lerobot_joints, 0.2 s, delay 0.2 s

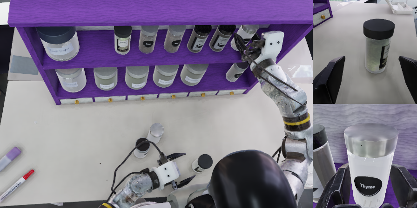R joints -57 -57 14 0 69 40 -17, 447 -175 289, 97 17 -15, 17 -98 0, 42. L joints 8 47 -41 -27 -15 -8 -23, 139 -18 65, 29 -94 -17, -96 -29 -1, 65. Camera 13 201 859, 38 -17 -91, -12 -98 13
{"right_j1.pos": -57.0, "right_j2.pos": -57.2, "right_j3.pos": 13.9, "right_j4.pos": 0.2, "right_j5.pos": 69.1, "right_j6.pos": 40.1, "right_j7.pos": -17.2, "right_grip.pos": 52, "left_j1.pos": 8.4, "left_j2.pos": 46.9, "left_j3.pos": -41.5, "left_j4.pos": -27.5, "left_j5.pos": -15.4, "left_j6.pos": -8.5, "left_j7.pos": -23.4, "left_grip.pos": 80}

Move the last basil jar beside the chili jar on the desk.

{"right_j1.pos": -57.0, "right_j2.pos": -57.2, "right_j3.pos": 13.9, "right_j4.pos": 0.2, "right_j5.pos": 69.1, "right_j6.pos": 40.1, "right_j7.pos": -17.2, "right_grip.pos": 0, "left_j1.pos": 10.5, "left_j2.pos": 45.5, "left_j3.pos": -43.2, "left_j4.pos": -25.4, "left_j5.pos": -13.4, "left_j6.pos": -12.0, "left_j7.pos": -23.0, "left_grip.pos": 80}
